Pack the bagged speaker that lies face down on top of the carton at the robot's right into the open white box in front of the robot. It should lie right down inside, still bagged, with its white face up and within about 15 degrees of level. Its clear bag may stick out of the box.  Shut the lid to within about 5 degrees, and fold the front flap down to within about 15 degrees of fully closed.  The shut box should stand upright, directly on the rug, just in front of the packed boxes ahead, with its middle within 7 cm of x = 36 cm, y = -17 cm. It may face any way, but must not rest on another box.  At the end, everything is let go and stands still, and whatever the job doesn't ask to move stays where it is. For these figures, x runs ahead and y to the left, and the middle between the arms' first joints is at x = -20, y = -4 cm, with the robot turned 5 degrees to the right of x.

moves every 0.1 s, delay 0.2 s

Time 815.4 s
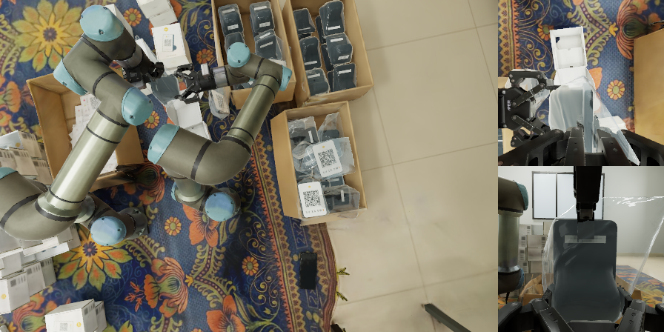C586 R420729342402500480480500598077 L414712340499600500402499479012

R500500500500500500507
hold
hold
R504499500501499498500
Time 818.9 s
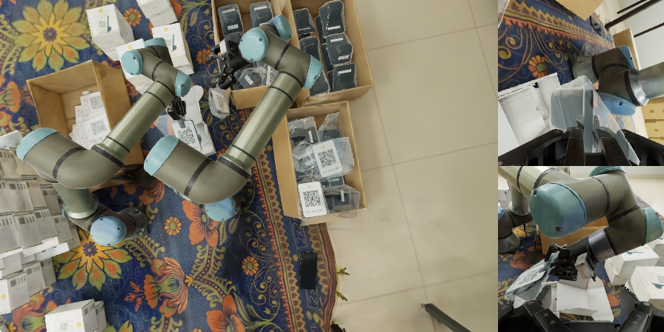C586 R458721350421559483479501598087 L430760310524546415495413451012

L505509498490491508490
L502504499495496504490
hold
hold
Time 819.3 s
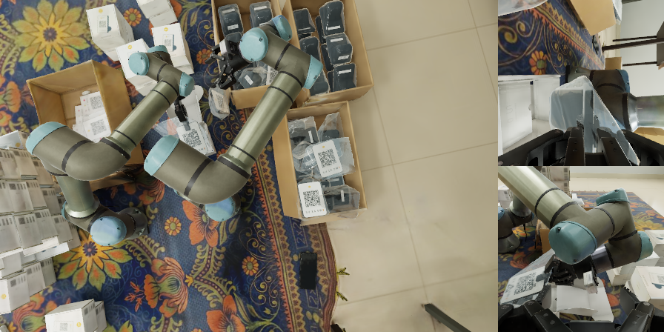C586 R458721350421559483479501598087 L432764309530536412512407466012

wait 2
L499507500
L500512500
L501515500
L501514500
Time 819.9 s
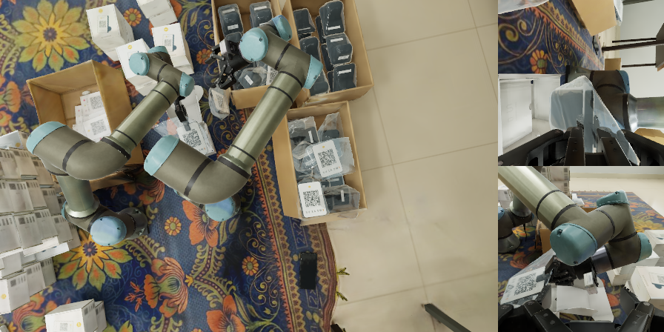C586 R458721350421559483479501598087 L432766309531536412512407466012

L501515500
L501514500
L502514500
L502515500
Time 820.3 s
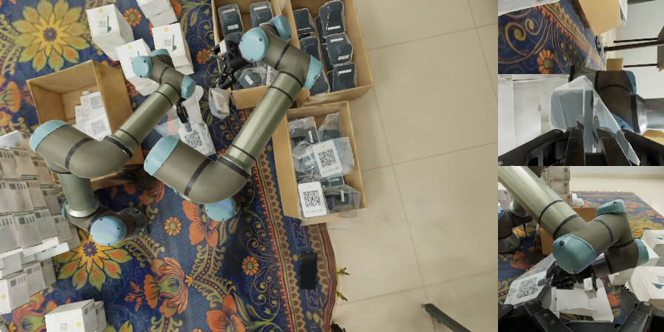C586 R458721350421559483479501598087 L432771309531536412512407466012

L501514500
L500514501
L500515502
L500515502
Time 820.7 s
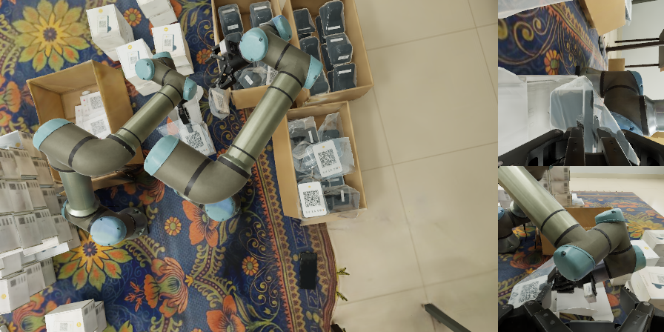C586 R458721350421559483479501598087 L433776310531536412512407466012

L499515502
L499515501
L499515501
L499510501508500502511
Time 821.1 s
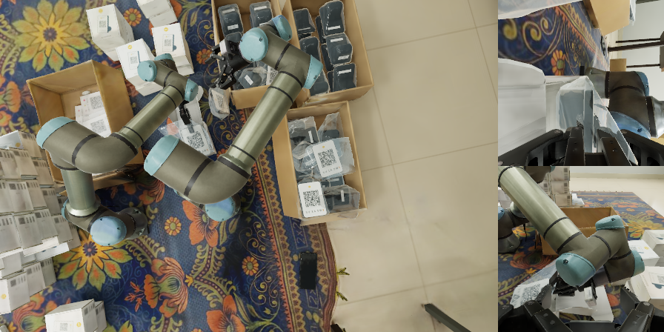C586 R458721350421559483479501598087 L433781310531536412512407467014

L499505501515500505510
L499500502521500507515
L499497503520500508511
L499496504521500507512
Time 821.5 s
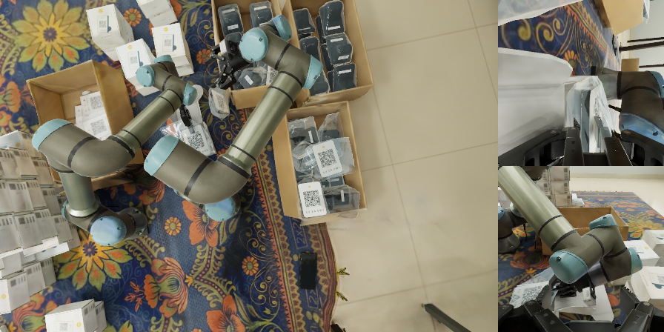C586 R458721350421559483479501598087 L432784311529550418517413453025

L498496505520500507506
L498497506521500507516
L498497507520500508511
L498499507521500508521
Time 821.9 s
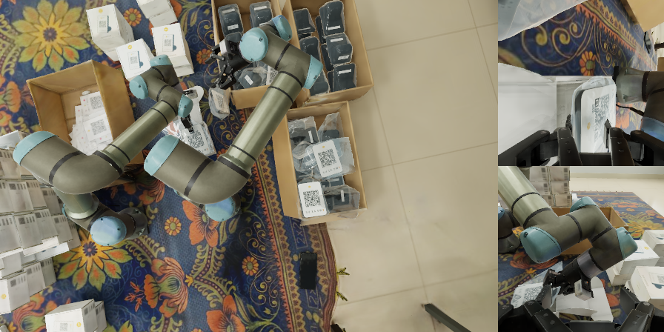C586 R458721350421559483479501598087 L431783313524571434524430433037

L498500508520501507512
L497503509521501507525
L497505510520500507516
L497509509516500505528
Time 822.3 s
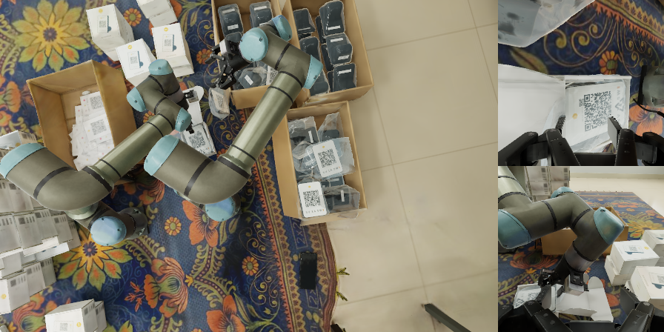C586 R458721350421559483479501598087 L431783316516588454529452417059

L497511509511500503516
L498512508507500502514
L498512507504500502500
L499513506
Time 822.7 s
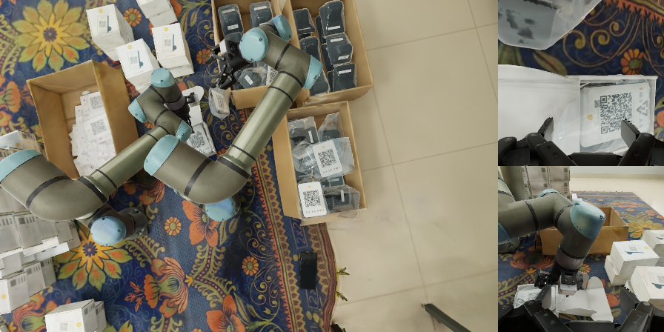C586 R458721350421559483479501598087 L429788319511595469532468411087

L498514505
L499514506
L498515505
L498515505
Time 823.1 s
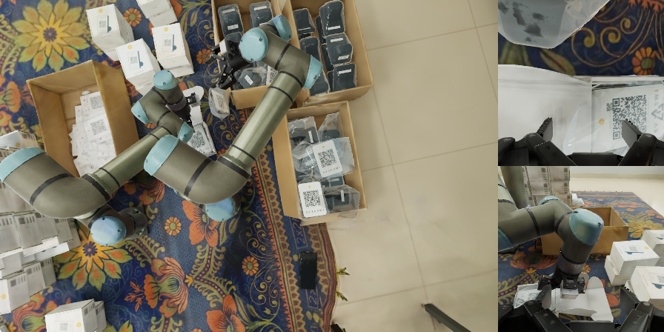C586 R458721350421559483479501598087 L429792321510595471532469410088

L498513504
L499511503
L499509502
L499508502
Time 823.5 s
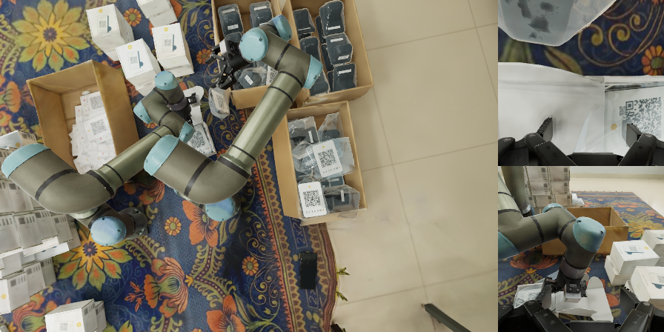C586 R458721350421559483479501598087 L428797322510595471532469410088

L497489503
L495473502
L500500500
L500500500
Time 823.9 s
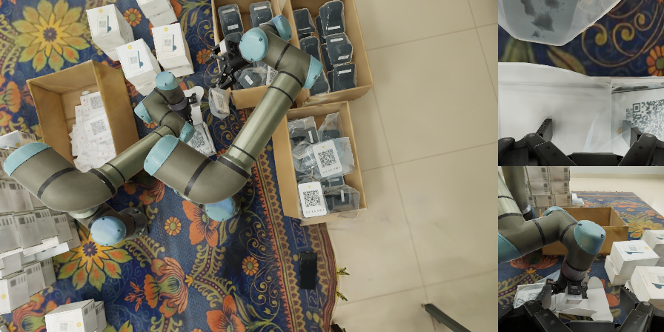C586 R458721350421559483479501598087 L428797322510595470532469411088

L502515498
L499495499
hold
hold
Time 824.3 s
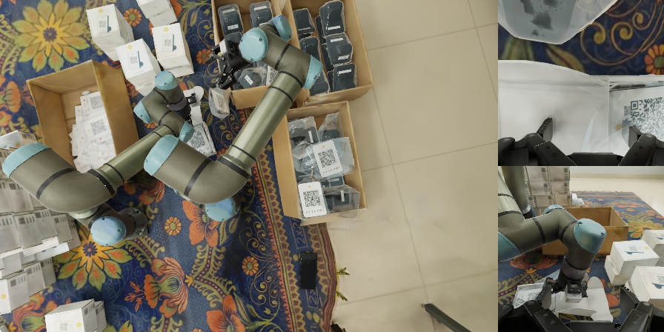C586 R458721350421559483479501598087 L428797322510595470532469411088

hold
L498481502
L497462503
L495447504
L495448504
L486454502
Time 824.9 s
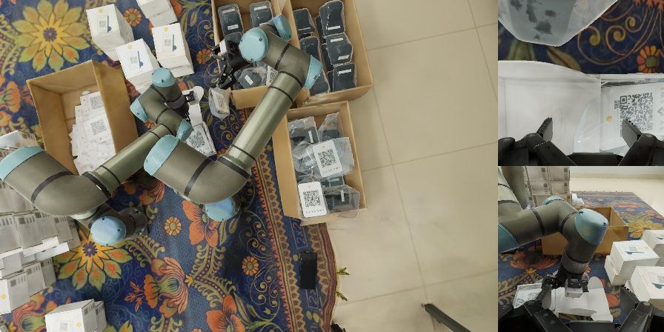C586 R458721350421559483479501598087 L427787323510595470532469410088

L478459500
L477474498
L482485498
L486493498
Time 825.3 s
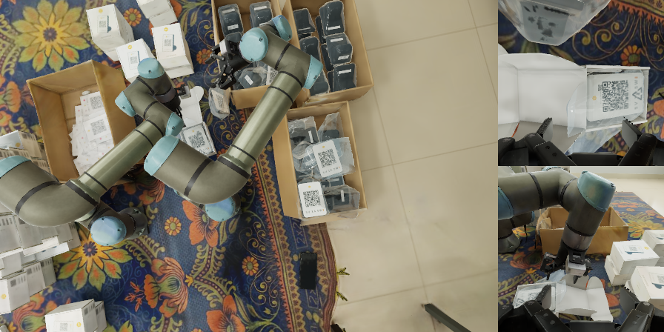C586 R458721350421559483479501598087 L420772323510595471532469410088

L484493498
L484493498
L489496498
L490501498
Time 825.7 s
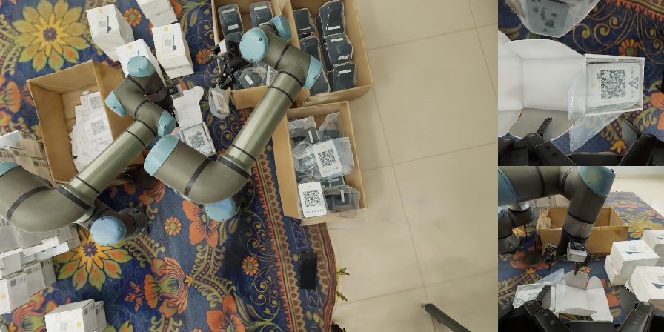C586 R458721350421559483479501598087 L415769322510595471532469410088

L489505498
L485507498
L487506499
L487507499
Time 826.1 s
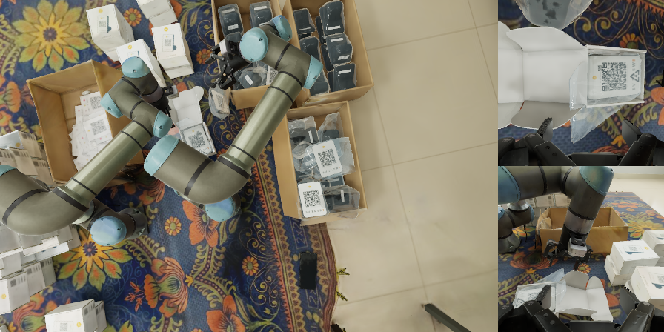C586 R458721350421559483479501598087 L411770321510595471532469410088

L487508499
L486509498
L488508498
L490510499
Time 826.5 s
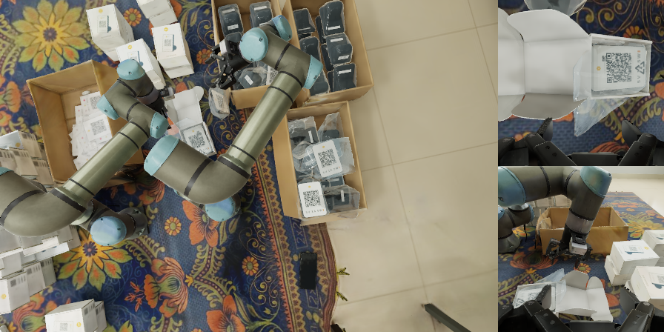C586 R458721350421559483479501598087 L406773321510595471532469410088

L492513500
L493515501
L494514501
L499514502
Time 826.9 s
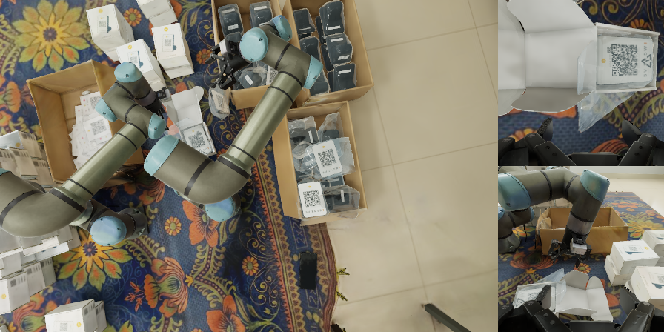C586 R458721350421559483479501598087 L403777320510595471532469410088

L503515503
L505516503
L509511503
L512507504
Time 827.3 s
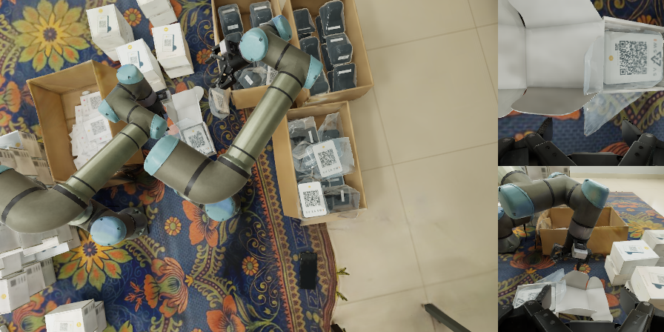C586 R458721350421559483479501598087 L403782321510595471532469410088

L515504505
L515503506
L502493503
L489484500
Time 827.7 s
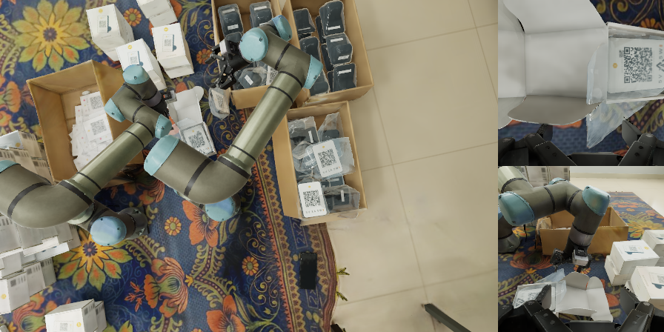C586 R458721350421559483479501598087 L407784323510595471532469410088

L473469498500496500500
L468461499500493500500
L464454500500490500500
L464454499500490499500
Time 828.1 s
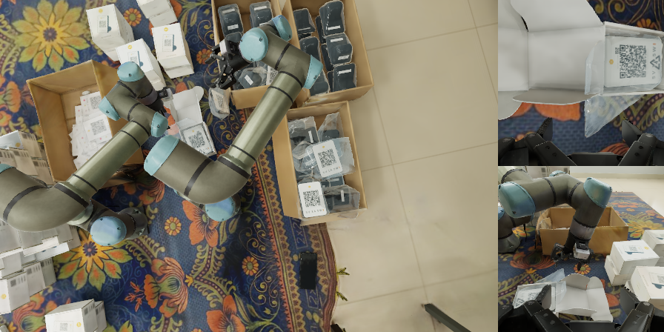C586 R458721350421559483479501598087 L400776322511595471536469412088

L463453500501490500500
L463453499501490500500
L463453500500490500500
L463454500500490500500
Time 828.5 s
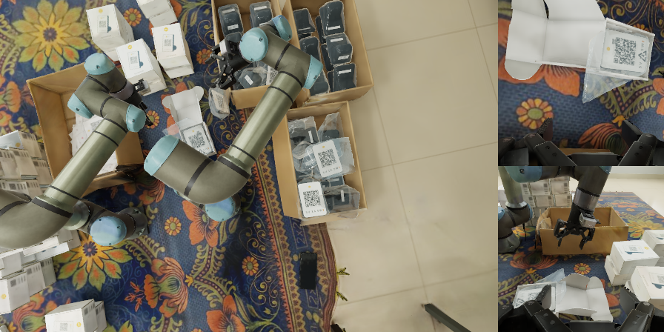C586 R458721350421559483479501598087 L387759322514595473546469417088

L463453500500490500500
L463453499501490500500
L462453499500490500500
L463454500500490500500
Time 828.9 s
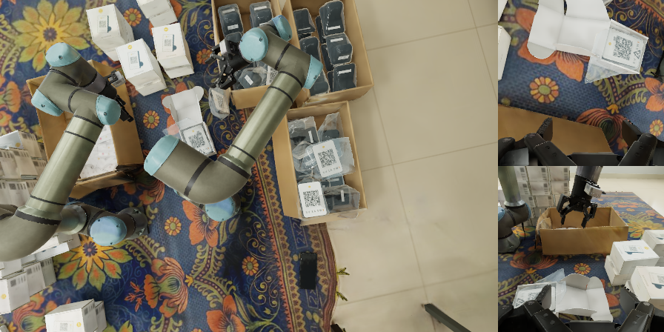C586 R458721350421559483479501598087 L373742322518595474556469423088

L463453500500490500500
L463453500501490500500
L476470500501493499500
L490487500500497500500
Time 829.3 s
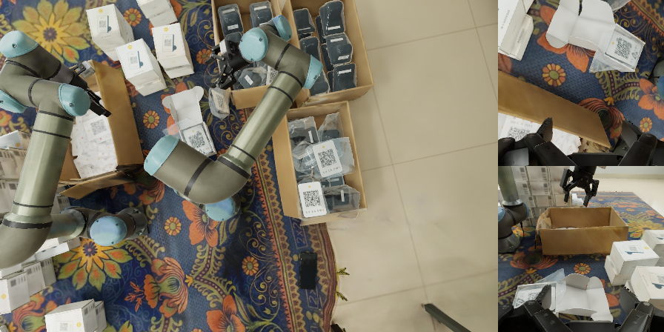C586 R458721350421559483479501598087 L360725321521595477566469431088

hold
hold
hold
hold
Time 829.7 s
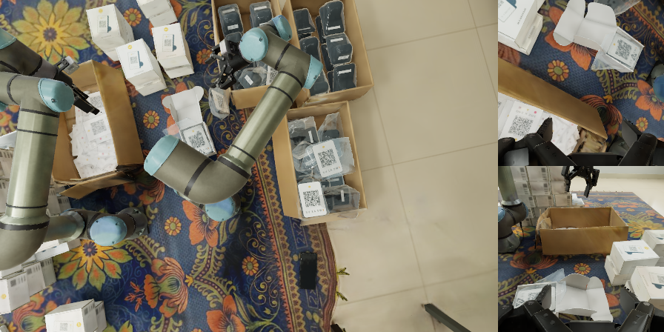C586 R458721350421559483479501598087 L357722321521595478567469433088

R497505500501496500500
R491520499503486497500
R482541497506471494500
R475561496509457492500
R470574497510446492500
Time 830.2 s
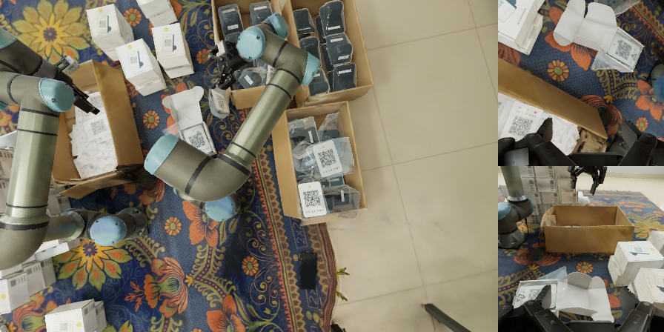C586 R455728349426562473464498593087 L357722321521595477567469433088

R467582500510439493500
R466585505509435494500
R465583509507435495500
R465576512505439496500
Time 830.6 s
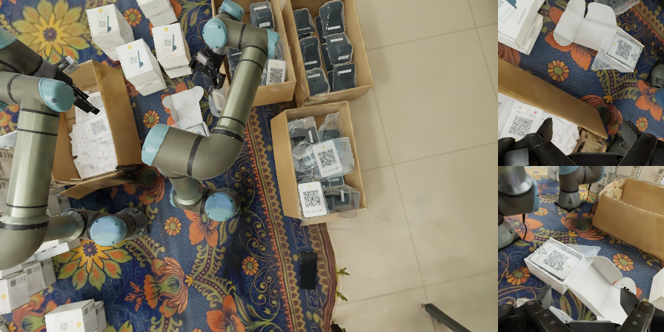C586 R444756349466573441411495544087 L357722321521595477567469433088

R466564512503447496500
R471549511501459497500
R481530508501474498500
R491514504500488499500
